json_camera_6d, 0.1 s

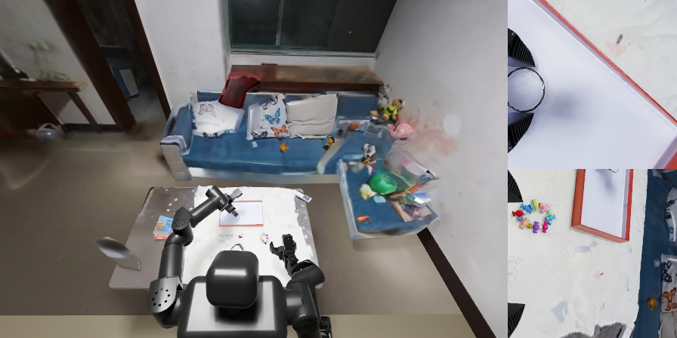R 151 419 1156, -15 -16 98, 98 -11 14, 94. L -137 301 1382, 22 49 84, 64 57 -50, 49. Camera 1259, 2 -67 -74
{"right": {"position": [0.151, 0.419, 1.156], "rotation": [-0.084, -0.981, -0.174, 0.985, -0.108, 0.136], "gripper": 0.094}, "left": {"position": [-0.137, 0.301, 1.382], "rotation": [0.731, -0.656, 0.187, 0.645, 0.575, -0.504], "gripper": 0.049}}

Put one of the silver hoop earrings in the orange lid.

{"right": {"position": [0.151, 0.419, 1.156], "rotation": [-0.084, -0.981, -0.174, 0.985, -0.108, 0.136], "gripper": 0.094}, "left": {"position": [-0.136, 0.303, 1.382], "rotation": [0.732, -0.655, 0.188, 0.644, 0.574, -0.505], "gripper": 0.036}}
